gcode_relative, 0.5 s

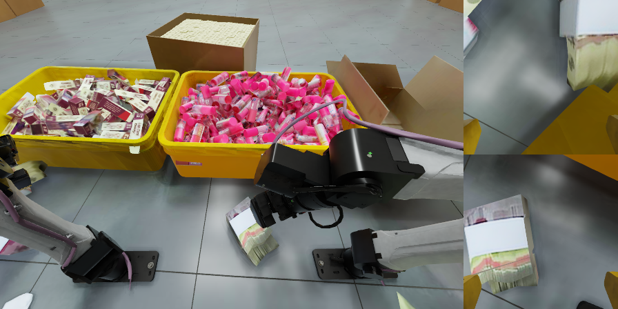R 104 -100 158, 31 15 -94, 42 -91 -1, 94. L 214 606 138, 8 22 -97, 73 65 21, 94. Camera -87 13 566, 64 -1 -77, -1 -100 0

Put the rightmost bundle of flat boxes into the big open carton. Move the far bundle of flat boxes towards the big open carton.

T1 G91 G1 X-17.5 Y30.3 Z-16.2 A-0.2 B-0.4 C3.7 S94.1
T2 G91 G1 X3.7 Y43.4 Z-8.8 A0.8 B-0.2 C1.5 S94.4
